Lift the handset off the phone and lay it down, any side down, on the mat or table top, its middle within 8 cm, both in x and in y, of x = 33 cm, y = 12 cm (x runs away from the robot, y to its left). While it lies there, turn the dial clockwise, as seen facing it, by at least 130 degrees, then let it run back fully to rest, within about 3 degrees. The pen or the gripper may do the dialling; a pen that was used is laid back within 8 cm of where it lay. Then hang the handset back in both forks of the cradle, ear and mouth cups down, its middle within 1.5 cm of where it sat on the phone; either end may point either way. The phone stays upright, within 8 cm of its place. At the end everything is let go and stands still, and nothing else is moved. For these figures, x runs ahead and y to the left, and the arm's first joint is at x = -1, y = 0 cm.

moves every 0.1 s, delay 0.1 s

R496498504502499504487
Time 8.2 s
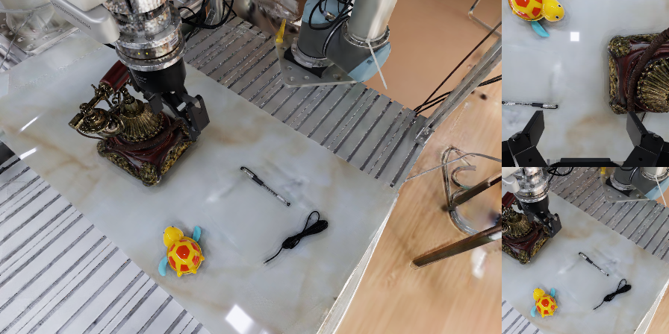C561 R470612333502600499581498441088

R491495508505498509487
R479489519511494520487
R469482528517491531490
R458476537523488541500
R450470544527486549500
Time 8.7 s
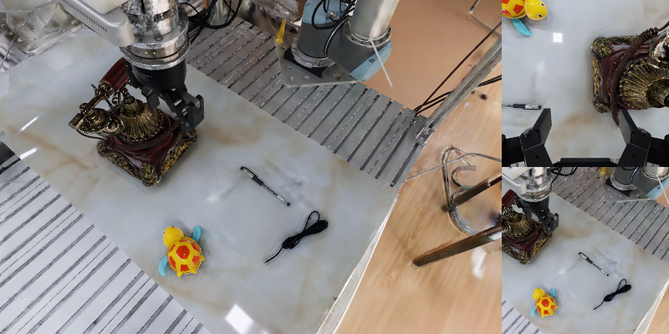C561 R465611337488599507582514445075

R448467545529486551500
R448465545529486552500
R457469537524488544500
R467474530519490536500
R479481520513494524500
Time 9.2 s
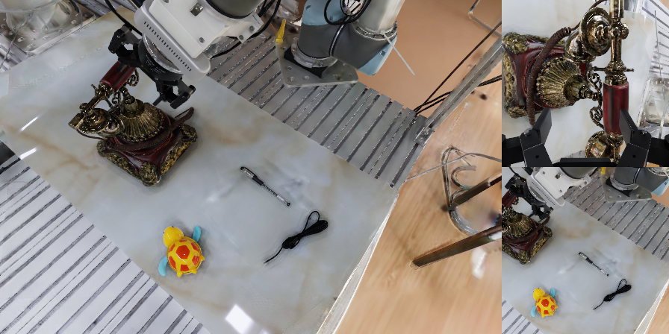C561 R450603350440575527568566468075

R489488513508496514500
R495493507504498507500
R498496504502499503500
R499498502
hold
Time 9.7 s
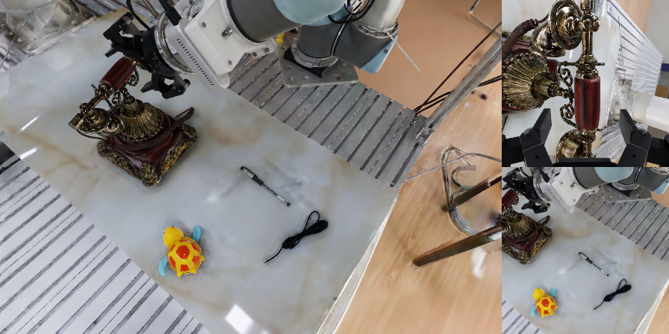C561 R446599354427562530558578477075

hold
hold
hold
R499501500500500500482
R497503500500500500482
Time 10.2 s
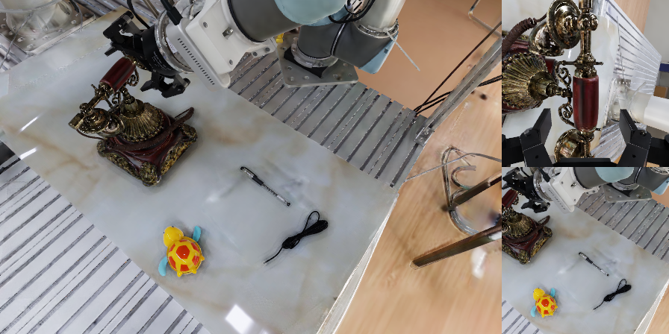C561 R446599354427562530557579477075

R493507502500500500482
R488510504
R484514506500500500492
R482516506
R484514506
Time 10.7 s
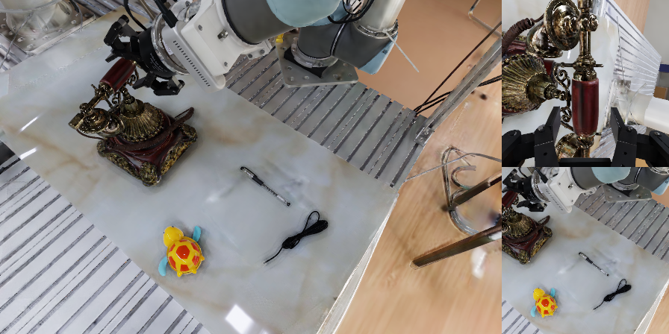C561 R443600355427561529557579477056

R486512505
R491508504
R494506502
R497504501
R498503501
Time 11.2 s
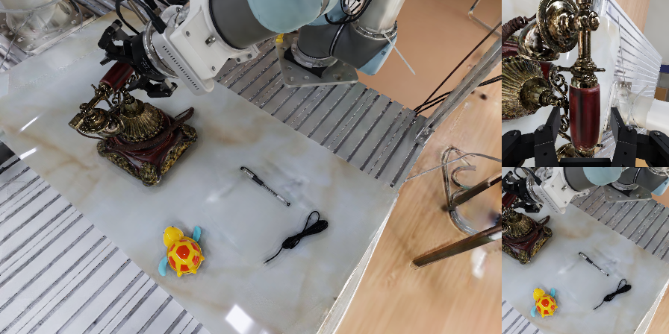C561 R440603356427561529557579477056

R499503501
R499502501
R499502500
hold
hold
hold
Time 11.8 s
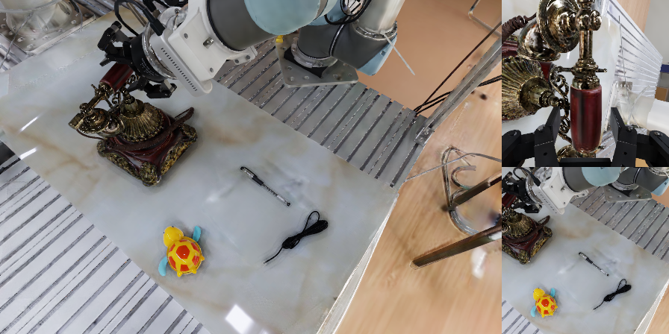C561 R439604356427562529557579477056

R500499500500500500460
R500499500500500500460
R500499500500500500460
hold
R500499500500500500460
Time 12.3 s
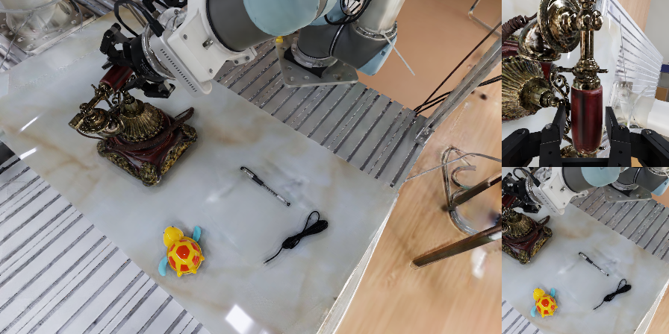C561 R439604356427562530557579477040

R500500500500500500467
R500500500500500500467
R500500500500500500467
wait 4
R500494500
R500489499
R503476498499500499490
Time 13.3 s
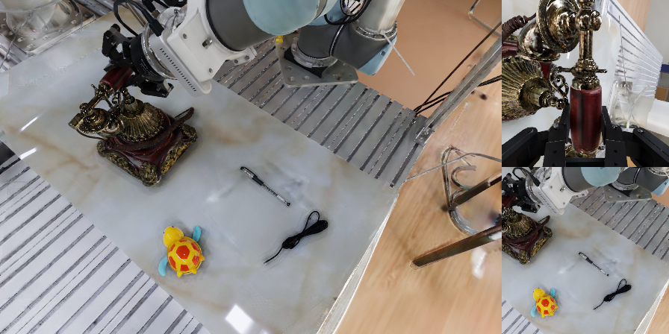C561 R439604356427562530557579477034

R506464496
R522464489497500494490
R538467482495500489490
R559484481492500481490
R575499481489500474490
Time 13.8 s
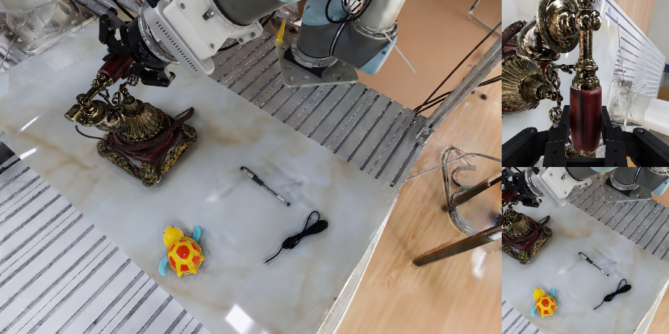C561 R444596354430566528561575476034

R586521492486500467490
R593537503483500461490
R596550513482500457490
R597557520481500454490
R598563523480500452490
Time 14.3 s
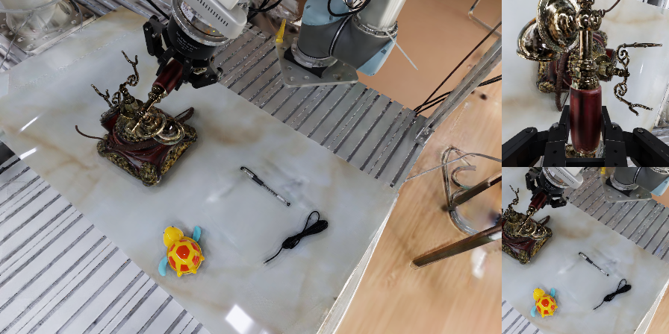C561 R468603352458589517583546467034

R598564524479500452490
R597564524479500452490
R597564523479501452490
R595563523479501452490
R594563523479501452490
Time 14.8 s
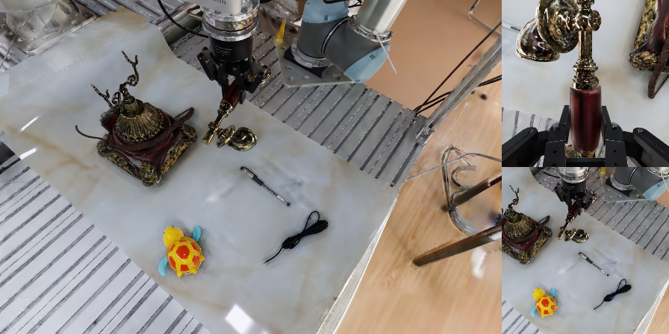C561 R497623361507600499593493464034

R583563520481501457490
R572564517483501461490
R553563512486501470490
R538563509489501476490
R525554506492501483490
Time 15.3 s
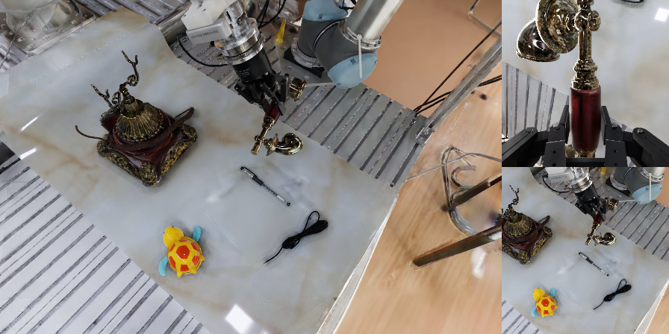C561 R520642367548586482580449468034

R516544504494501488490
R510530502497500493490
R506519502498500496490
R504510501
R502506501
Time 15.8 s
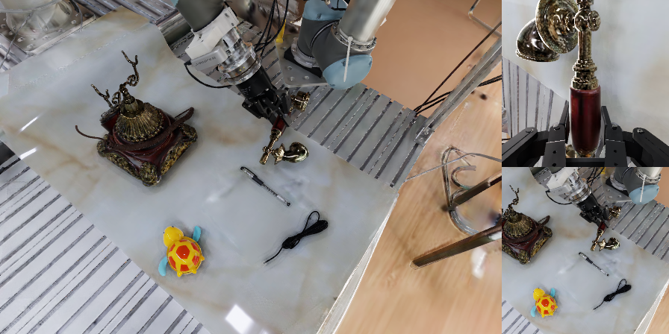C561 R525654368558578477573438471034

R501503500
R501502500
hold
hold
hold
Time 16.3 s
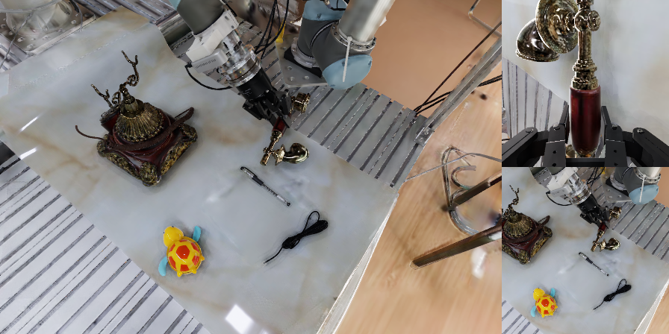C561 R526655368558578477572437471034

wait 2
R500500500
R500501500
R500502500
R499503500501500500490
R499504500
R500504500
R500505500
R501505500
R501505501
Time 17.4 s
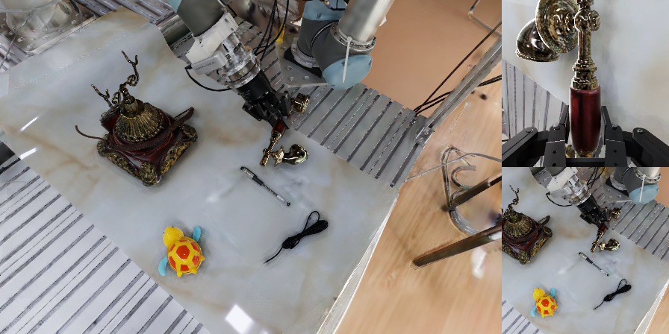C561 R526656368558578477572437471034

R501505501
R500504501
R500504501
R500504500
R500504500
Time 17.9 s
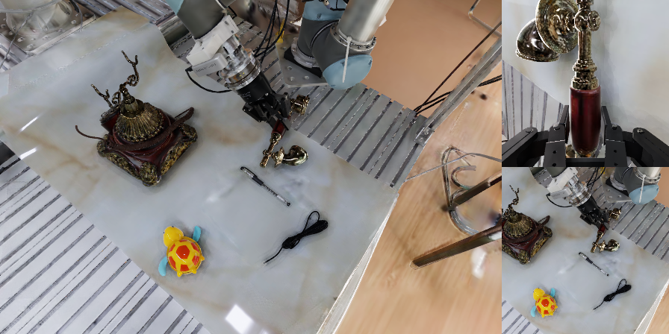C561 R526658368558578477572437471034

R500505500
R500505500
R501505500
R500500500
R500500500
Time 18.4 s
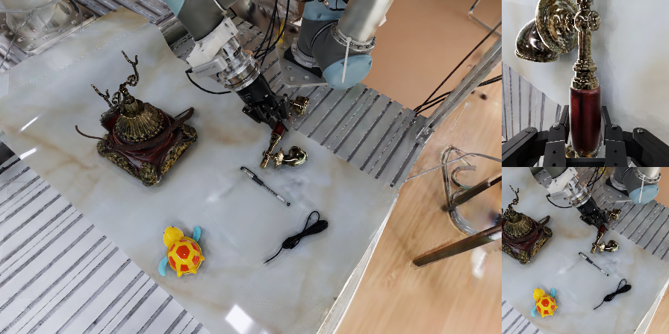C561 R525659368558578477572437471034

R500498500
R500497500
R500497500
R499498500
hold
R499499500500500500519
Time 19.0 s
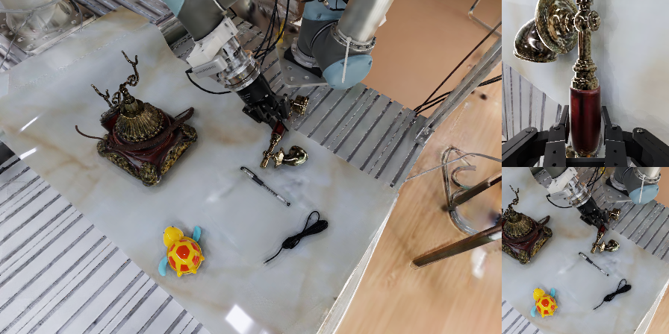C561 R526658368559578477572437471034

R499499500500500500519
R500499500500500500519
R500499500500500500519
R500500500500500500518
hold
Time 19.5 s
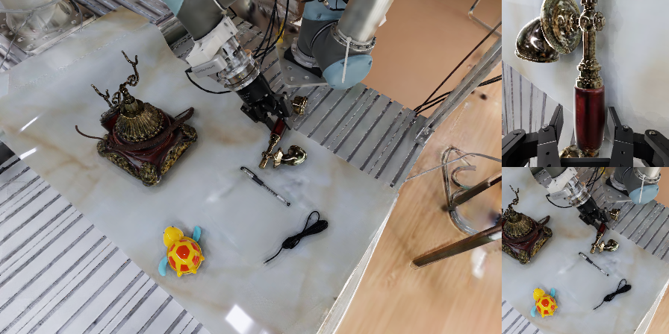C561 R525658368559578477572437471052

hold
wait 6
R497496502
R494492503
R484481507
R473471510
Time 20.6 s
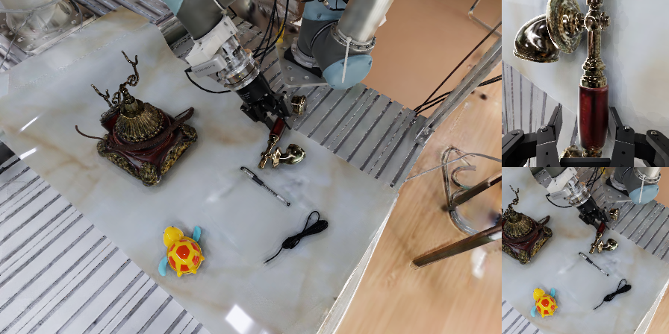C561 R525657368559578477572437471053

R455464516501503499536
R440460520502504499536
R423459525503507498536
R411460529503508497536
R403461531504509497525
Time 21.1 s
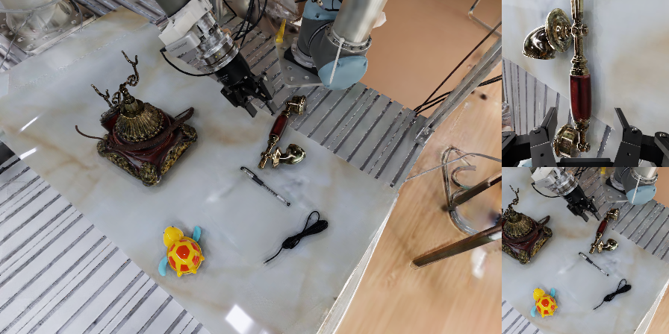C561 R511647373559577477571437468070

R398461533504510497510
R396462533504510497500
R395462534504510497500
R394464533504511496500
R393466532505512496500
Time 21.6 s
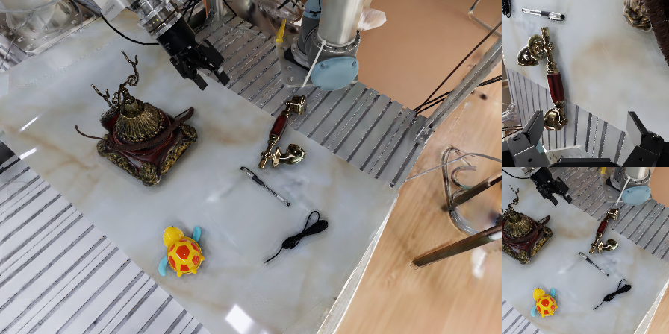C561 R481636382559577474565436459088

R392473529506514495500
R390480525507516494500
R388487521507518494500
R387493518508519493500
R396499504508519493500
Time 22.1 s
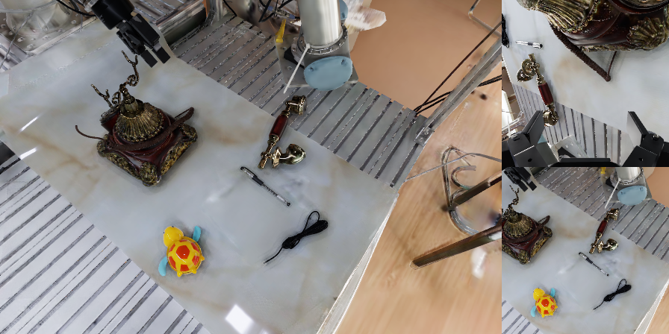C561 R448628389559575470554436446088

R405503491508519493500
R425508466507517494500
R442512445506514495500
R463517434504511496500
R479521430503509497500
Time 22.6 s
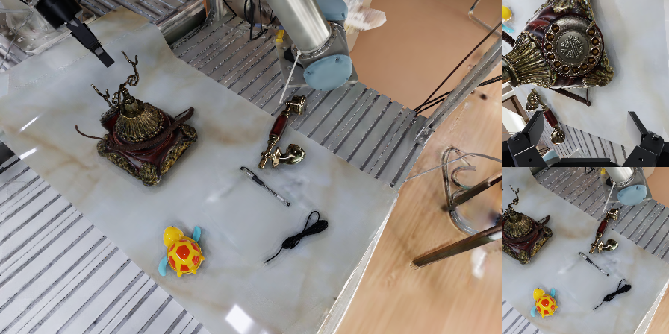C561 R422629384557574465539438432088

R495526441502506498500
R507530452501504499500
R512527467
R515524478
R511514487
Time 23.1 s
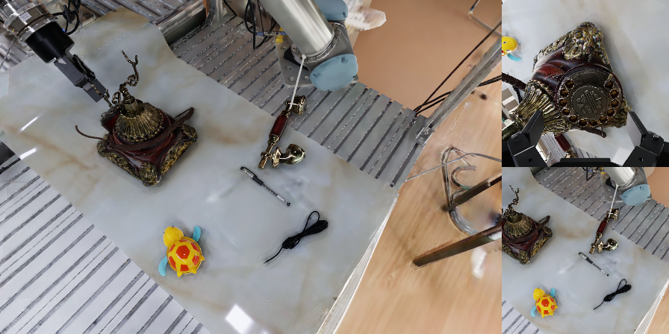C561 R420637368557574463533439429088

R507508492
R504504496
R502501497
hold
hold
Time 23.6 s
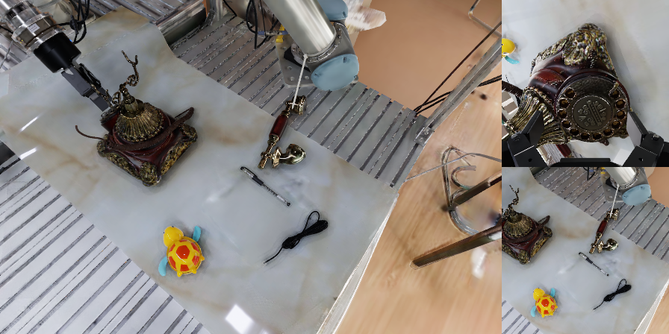C561 R422640365557574463533439428088

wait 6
R500501500
R501502500
R502504499
R504505498
R505506497
R505507496
R504506496
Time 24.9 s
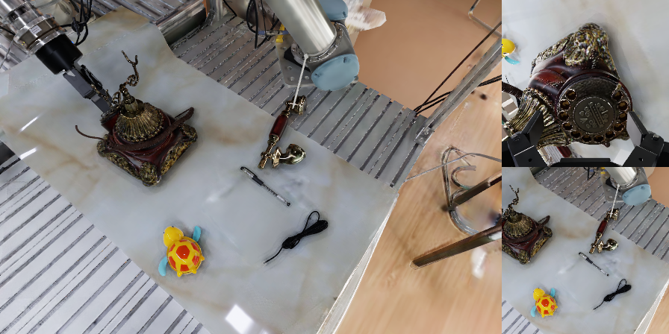C561 R423641365557574463533439428088

R504506497
R503504498
R502503499
hold
hold
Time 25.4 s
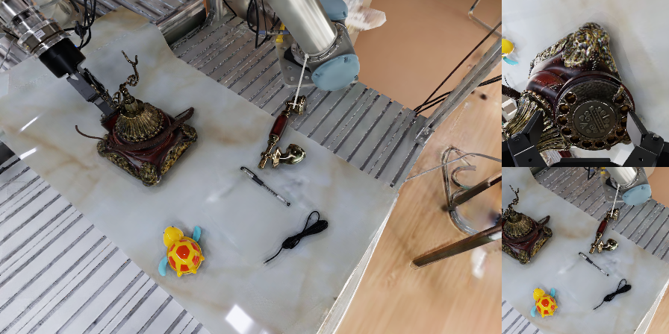C561 R424642364557574463533439428088

hold
R499501499506506497500
R499501499510513493500
R498501498515519490500
R498502498518523488500
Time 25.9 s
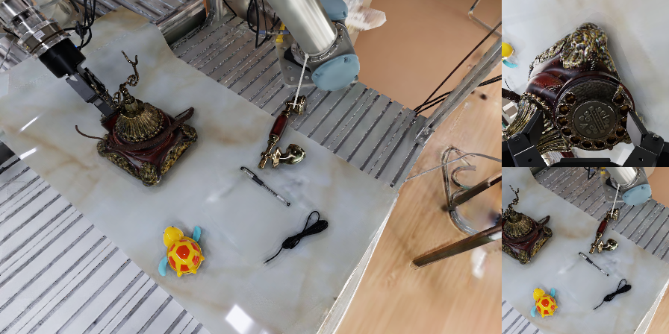C561 R424642364556574463529441425088

R497503498519525487500
R497503498520526487500
R497503499520526487500
R497504499520526487500
R497504499520526487500
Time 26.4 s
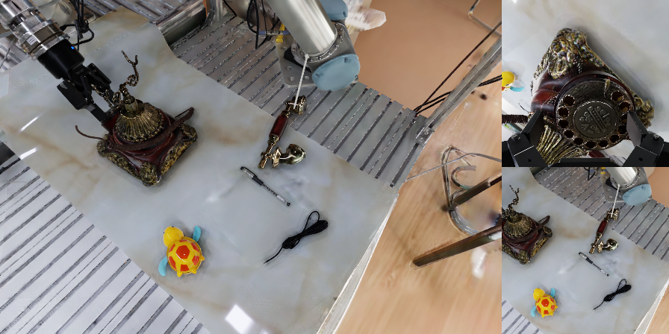C561 R423643363556574463501455411088

R497504499520526487500
R497505499520526486500
R497505500520526486500
R497505500520526486500
R498505500520526486500
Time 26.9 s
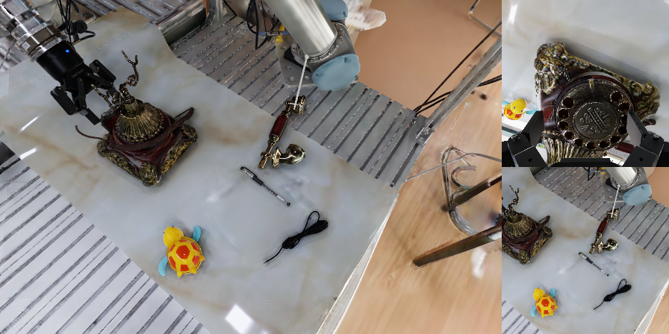C561 R422643363556574464471476407088

R498505500520526486500
R498505500520527486500
R498505501520527486500
R498505501520527486500
R498505501520527486500
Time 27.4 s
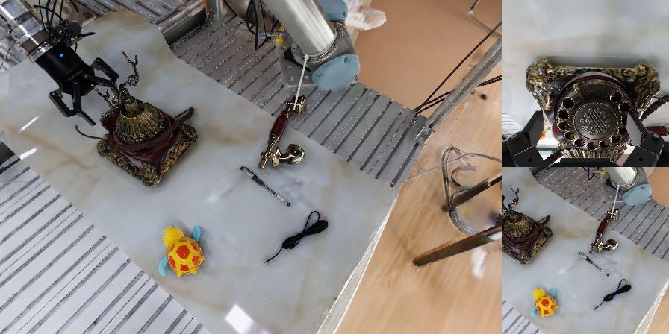C561 R421644363556574464445501417088

R498505502520526486500
R498505502520526486500
R498505502520526486500
R498504503520526487500
R498504503520527487500
